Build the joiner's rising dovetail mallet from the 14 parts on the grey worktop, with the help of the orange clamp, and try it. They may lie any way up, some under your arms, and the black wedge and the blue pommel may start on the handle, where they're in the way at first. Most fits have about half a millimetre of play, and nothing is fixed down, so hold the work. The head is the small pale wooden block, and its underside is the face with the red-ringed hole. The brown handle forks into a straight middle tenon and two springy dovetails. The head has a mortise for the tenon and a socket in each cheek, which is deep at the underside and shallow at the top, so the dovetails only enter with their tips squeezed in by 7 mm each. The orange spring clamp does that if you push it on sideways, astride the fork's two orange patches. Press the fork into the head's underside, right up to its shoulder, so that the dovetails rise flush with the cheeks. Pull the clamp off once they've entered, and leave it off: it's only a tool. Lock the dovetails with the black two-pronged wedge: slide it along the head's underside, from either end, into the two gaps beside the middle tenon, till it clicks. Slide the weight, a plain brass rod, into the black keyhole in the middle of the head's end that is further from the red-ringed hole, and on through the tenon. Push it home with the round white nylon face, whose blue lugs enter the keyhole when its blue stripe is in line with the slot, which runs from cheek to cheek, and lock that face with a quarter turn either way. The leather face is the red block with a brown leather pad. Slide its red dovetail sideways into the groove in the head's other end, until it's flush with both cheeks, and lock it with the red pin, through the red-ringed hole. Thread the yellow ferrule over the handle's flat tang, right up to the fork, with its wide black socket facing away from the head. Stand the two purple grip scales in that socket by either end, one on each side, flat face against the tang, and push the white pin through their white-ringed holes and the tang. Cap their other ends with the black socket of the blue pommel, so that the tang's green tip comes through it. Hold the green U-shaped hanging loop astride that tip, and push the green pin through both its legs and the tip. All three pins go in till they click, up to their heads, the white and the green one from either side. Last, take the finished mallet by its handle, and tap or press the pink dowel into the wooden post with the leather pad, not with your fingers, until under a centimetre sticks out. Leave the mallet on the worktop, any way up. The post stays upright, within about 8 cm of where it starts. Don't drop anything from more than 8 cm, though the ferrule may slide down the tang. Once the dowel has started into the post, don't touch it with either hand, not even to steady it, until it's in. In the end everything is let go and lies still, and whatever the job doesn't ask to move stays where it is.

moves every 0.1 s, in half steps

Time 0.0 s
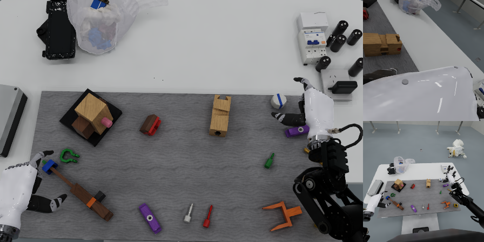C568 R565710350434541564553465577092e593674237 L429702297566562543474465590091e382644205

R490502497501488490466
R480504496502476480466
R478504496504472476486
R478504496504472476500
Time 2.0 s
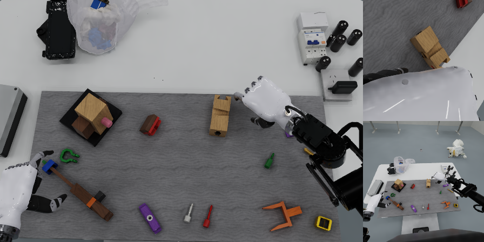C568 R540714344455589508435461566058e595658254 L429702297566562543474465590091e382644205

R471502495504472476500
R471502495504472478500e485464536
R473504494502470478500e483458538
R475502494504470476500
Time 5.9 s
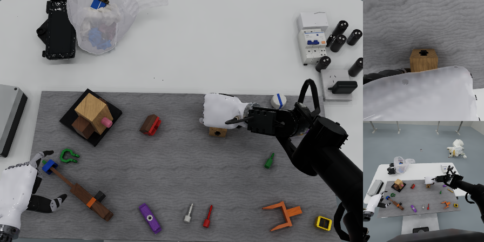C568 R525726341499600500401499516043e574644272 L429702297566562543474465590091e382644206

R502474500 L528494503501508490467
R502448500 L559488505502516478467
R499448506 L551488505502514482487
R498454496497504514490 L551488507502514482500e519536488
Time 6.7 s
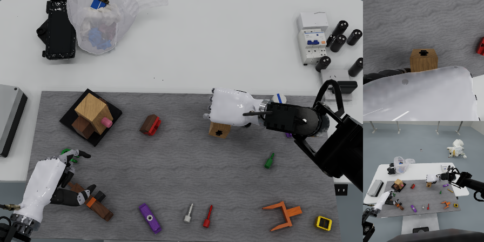C568 R525713336481598493404483523043e585638269 L449698299587540529483470594058e387654206

R501478486492508523490 L551486507502514482500
R501478486492508521490 L551486507502512482500
R498474480490512527490 L563486506502516476500
R501480484492510523490 L551486507502514480500
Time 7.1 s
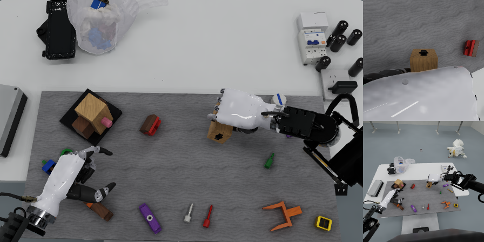C568 R526709332465593489410470532043e591639265 L460696300594527519489471595058e390659210

R501482484492510523490 L551486509502514482500
R498476480490512527490e524500482 L565484508502516476500
R501480486492510521490e519498486 L553484507502512480500
R501484484492508521490 L553484507502512482500
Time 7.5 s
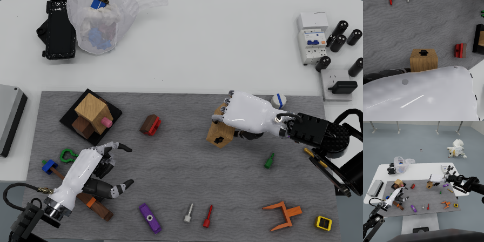C568 R526706328450585486418459540043e596639262 L471693301599513510494472596058e395665214

R498480478490512527490 L563484506502518476500
R501482484492510521490 L553484505502514480500
R501480486492510521490 L553484507502512482500
R496476482490512525490 L567482506502516478500
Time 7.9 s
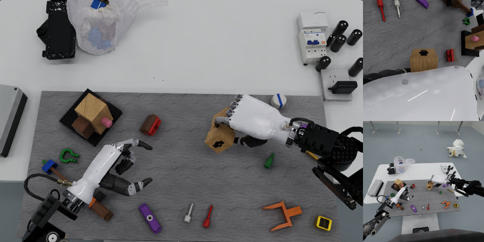C568 R526703323436575484429450550043e600641258 L482691302600499499500472596058e401671220

R499482484492510521490 L559484507502514480500
R499482486490510521490 L559482505502512482500
R498478482488512525490 L567482504500514480500
R499482484492510521490e518520472 L560482502500512482500
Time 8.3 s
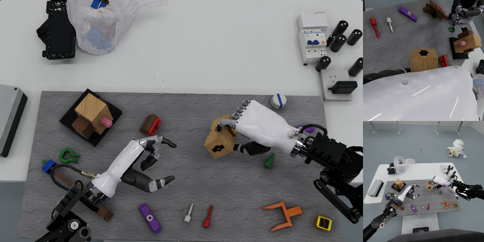C568 R525701319424563484441445559043e603644254 L494688302598486490506471595058e409675226

R498480482490512523490e517524470 L554484501501508488500
R498474478485514530490 L558486497501506494500
R498476476481514532490 L538490496
R498474476483516532490 L514494501
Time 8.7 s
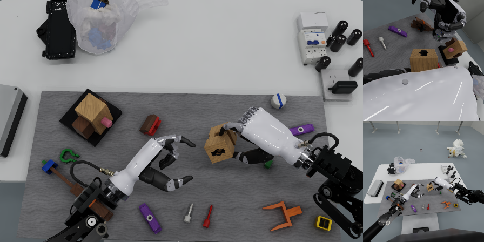C568 R525697314412545485459442571043e606648248 L503686302597482486508470595058e414678228

R496476476483516532490
R496476476481516532490e513528463
R496476478481514532490e510530461
R496476478479514532490
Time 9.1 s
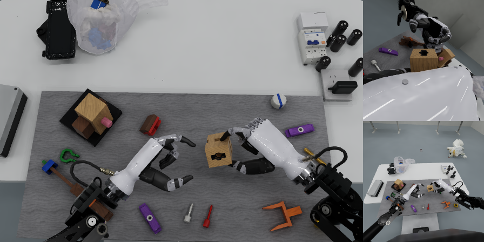C568 R524693310404525490478446581043e609652242 L503686302597482486508470595058e414678229

R496478478479514530490
R494476478479514530490
R496478482481514528490
R495480484482510524490e503526464
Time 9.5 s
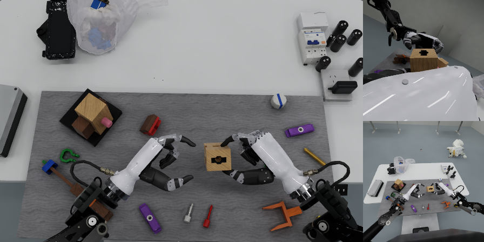C568 R522689305400501498498458591043e610655236 L503686302597482486508470595058e414678229

R497484488488508517490e501526466
R497486490489508515490
R495488492491506513490
R495488494493504511490
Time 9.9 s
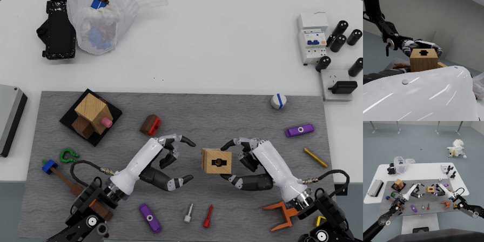C568 R521687302400492502505466594043e610658231 L503686302597482486508470595058e414678229

R496488496495504511490
R496488496495504511490e496520478
R495488494495504511490e496522474
R498492496497504508490
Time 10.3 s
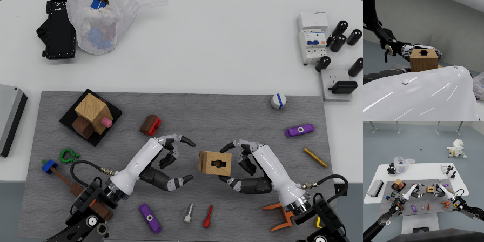C568 R521686300401486505509471595043e610660228 L503686302597482486508470595058e414678229

R498494500
R500494504
R500492504
R500492504
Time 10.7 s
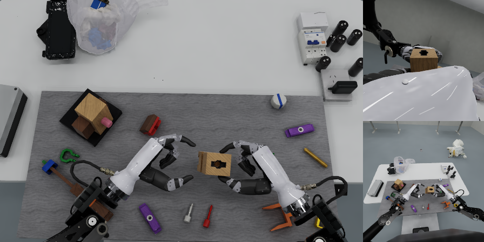C568 R520686300401485505510471595043e610661227 L503686302597482486508470595058e414678229

R500496502
hold
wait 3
L514498497
L526496494
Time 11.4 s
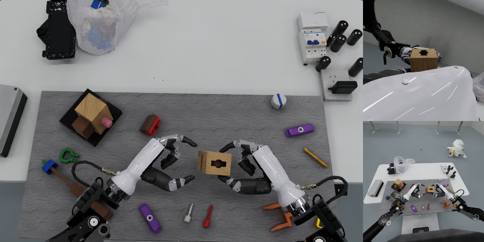C568 R520686300401484506510471595043e610661227 L505687302598482487508470595058e415678229

L526492494
L520492496
L518494496
L516496497
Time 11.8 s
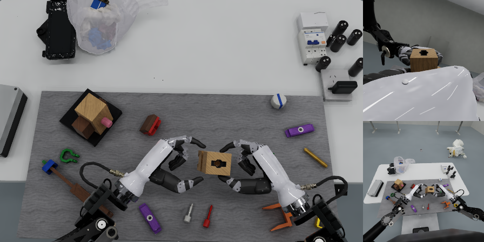C568 R520686300401484506510471595043e610661227 L509686301597482487508470595058e417679229

L514496497500500498500
L510496497
L510498497e497496514
L510498499e496494516
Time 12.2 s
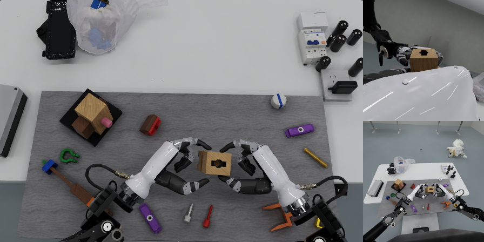C568 R520686300401484506510471595043e610661227 L511685300597481487507470595058e418679230

L506496503
L504498502
L502500500500500500460
L500500498500500500460
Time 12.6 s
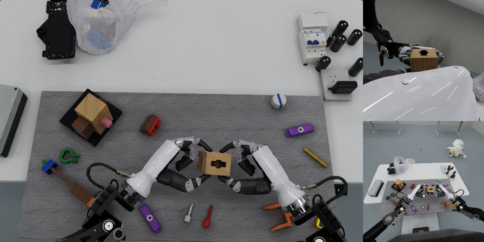C568 R520686300401484506510471595043e610661227 L512685300597481487507470595043e418679231

L500500498500500500461
L500500498500500500461
L500500498500500500461
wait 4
R500500502498500500518
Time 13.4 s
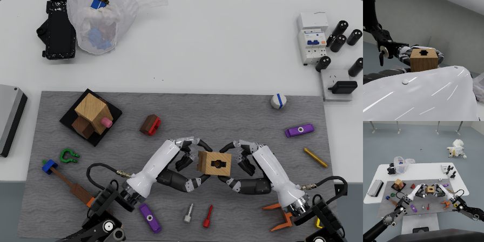C568 R520686300401484505510471595043e610661227 L512685300597481487507470595043e418679231

R500500502498500500518
R500500502500500500516
R500500498502500500506
hold
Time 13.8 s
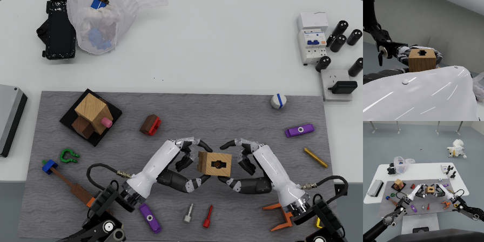C568 R521685301401484506511471595052e610661227 L512685300597481487507470595043e418679231

hold
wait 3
R528504497
R556508497
R560504502503496490510
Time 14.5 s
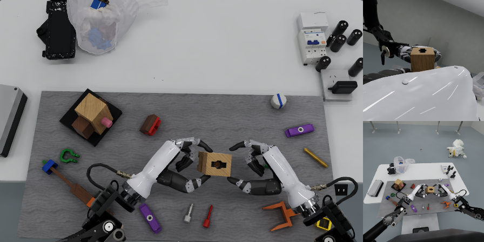C568 R527686300401484505509470595054e612658225 L512685300597481487507470595043e417678231

R547494504506492481510
R523476506514488475506e518464498 L487492507487504507490
R505468506518486472500e513466505 L475484512475508516490
R493460509519484472500 L467474513474508521490e440458530
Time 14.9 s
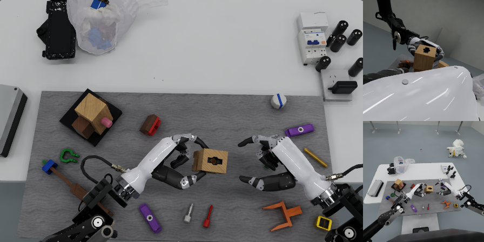C568 R530682301400502495495461592059e615651225 L509683301598486486512484598043e412675233

R489460509521484472500 L469474511472508521490e445456531
R487458507521486472500 L469474511472506523490
R486458505521486472500 L471474511474504525490
R484458505523486472500 L474474506474502525490
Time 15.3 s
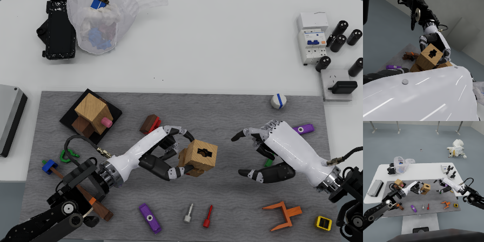C568 R528674302404524486476451584059e616644229 L503679303599498484516509598043e404667239

R484460505524488474500 L475472508474500525490
R484460505526490474500 L476470506476500526490
R484462505525490472500 L478470506476498526490
R482462504525490472500 L482468506476496526490e473394573
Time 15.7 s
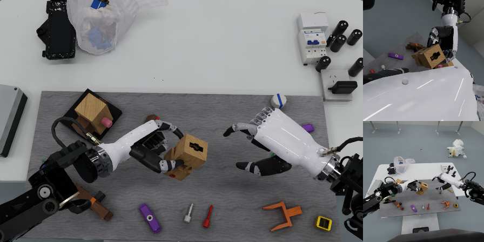C568 R525668303411543485461444573059e617639232 L498675304598511484512529595043e401660246

R482462504526492474500 L483466508478496526490e464334588
R482464502526494474500 L481442528484490528490
R480468500528494473500 L493424535486488525490
R480470500528496473500 L503438528499494514490
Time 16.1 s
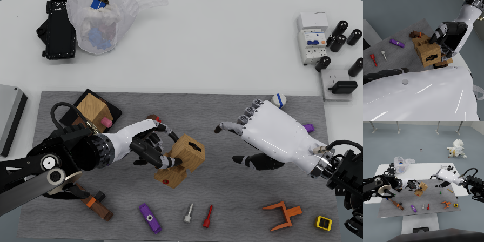C568 R521661303424564492444441559059e616635235 L497669303595526485500551586043e399626263

R480470500528496475500 L502454526510498503490
R478470498530496477500 L500492504e502464502
R478474500530498475500 Le504462502
R478476498528498475500 L501486508
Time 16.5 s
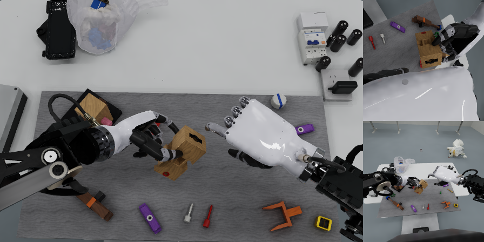C568 R517656304437577506433442545059e615634239 L497666305595527486499549587043e400618264

R476478498530498477500 L500492504
R476484498530500477500
R474490496528500477500 Le506462501
R482494496517500488500 Le508454501
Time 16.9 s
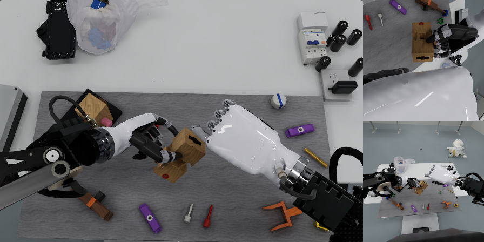C568 R513653304450583523424445534059e612633244 L497667304595527486499550587043e400615264

R486504497506500495500 L503482508506500499490
R490514501502500496500
R490514501502500496500 L496506500
R494512503 L498504500e508466499
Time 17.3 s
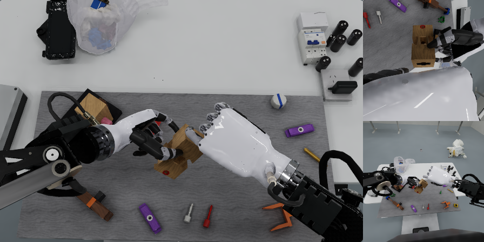C568 R511654304452584525423446533059e610635247 L497666305595527486499549587043e401613264

R494510501502500498500 Le510462499
R494510503504500498500 L502488504
R494512501
R494512501500500498500 L496506498
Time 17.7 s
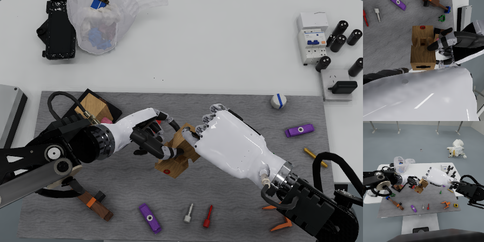C568 R509656304453584526422446532059e609636248 L497665305595527486499548587043e402609264

R496508500 L498506500e508478499
Le508480499
L502494502
hold
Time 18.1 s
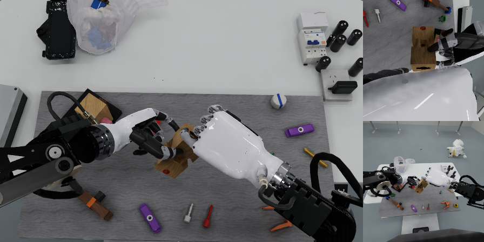C568 R509657304453584526422446532059e609636249 L497665305595527486499548588043e402607264

hold
hold
hold
hold
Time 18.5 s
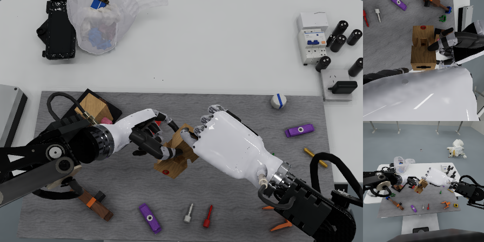C568 R509657304453584526422447532059e609636249 L497666305595527486499549587043e403607264

hold
hold
R494512505
R489522507
R486524503
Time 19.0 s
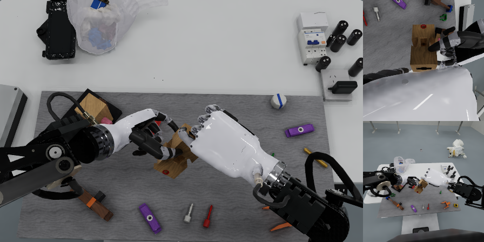C568 R508659306454584527422447532059e608638250 L497666305595527486499549587043e403607264

R488518503
R492514503
R492514503
R492514503
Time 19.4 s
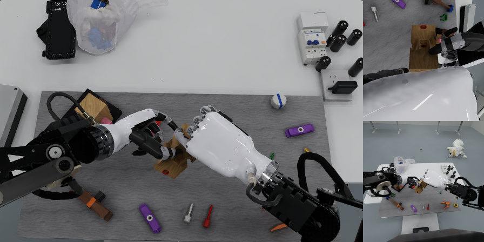C568 R506662306454584527422447532059e606640251 L497666305595527486499549587043e403607264

R492514503
R494512503
R496506500500500502460
R498502498500500502460
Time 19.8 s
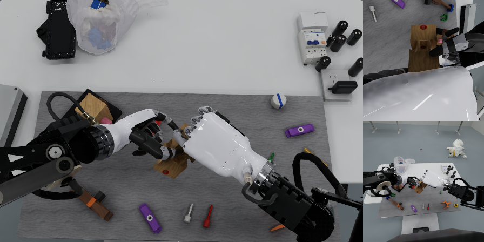C568 R505664307453584527422446532050e605641252 L497666305595527486499549587043e403607264

R498500498500498500460e500492502
R498500498500498500460e500490502
R500498498500500500460
hold
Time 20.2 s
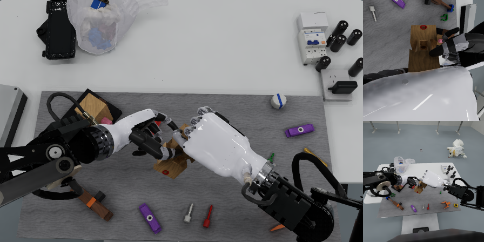C568 R505664307453584527422447532050e605640252 L497666305595527486499549587043e403607264

hold
hold
hold
L500498500500500500518
L500498500500500500518
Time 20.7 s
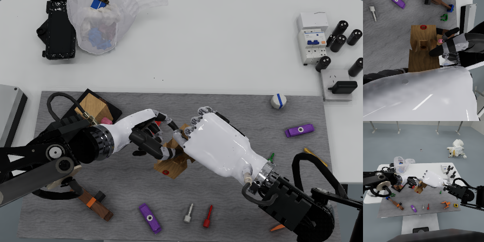C568 R505664307453584527422446532050e606640252 L497666305595527486499549587046e403607264

L500500500500500500516
L500502500500500500506
hold
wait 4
L470494505
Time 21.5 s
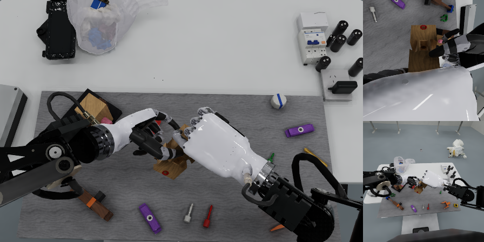C568 R505664307453584527422446532050e606640252 L496665305595527486500549587052e402606263

L443486509
L425490517508498503500
L423498519515498509500
L441500512513500507500
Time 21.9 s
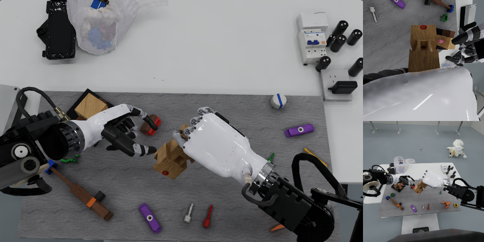C568 R505664307453584527422446532050e605640252 L483665307594531486499543590052e395605256

R505522508488508505490 L443510511519502510500
R507542515479518510490 L437522512526502516500
R505536510483514508490 L455516508517500510500
R505538508483514508490 L455518508519500510500
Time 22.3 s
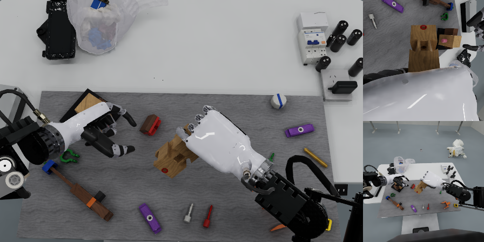C568 R506670309451584522428447545050e604644252 L473668309590542490497529596052e391605251

R509548515477518512490 L443528509528504518500
R507536509483512508490 L460520504517500510500
R505532512483514510490 L462516504519500510500
R507544515477520512490 L446526507528504518500
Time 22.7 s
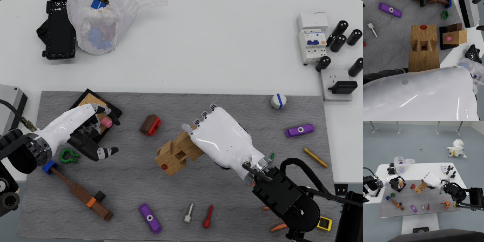C568 R508679311447583516438449560050e603649252 L464673311585553496498511599052e388606247

R510556517473524513490 L434534508530502519500
R510554517473522515490 L434534508530502519500
R510554517473522515490 L436534506528502519500
R512556517473524513490e479550488 L436534508530502519500
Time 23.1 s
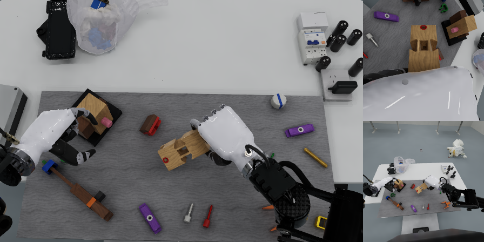C568 R510689315442581510452457576050e600654252 L452679312577563505501490600052e385608243

R508554517473524515490e477552486 L434534508530502521500
R507556515471524515490 L434536506528502521500
R510556517473524515490 L434536506530502521500
R510554517473524515490 L434536506530502521500e487536485
